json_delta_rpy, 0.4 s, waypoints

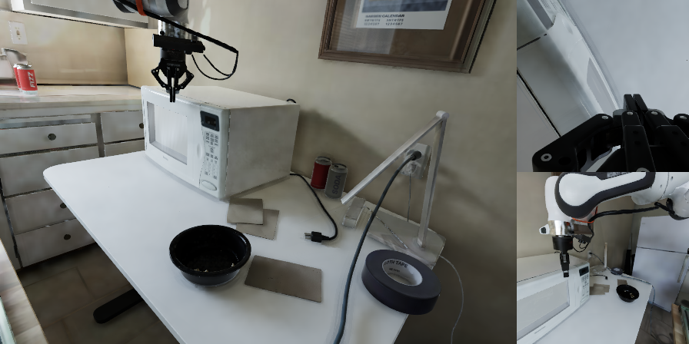R 585 293 308, -2 1 -100, -88 47 3, 5. Camera 76 -520 454, 71 59 -37, 67 -74 10

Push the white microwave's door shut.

{"arm": {"position": {"x": -61.4, "y": -34.1, "z": 58.0}, "rotation": {"roll": -0.7, "pitch": -1.1, "yaw": -1.3}, "grip": 0.60}}
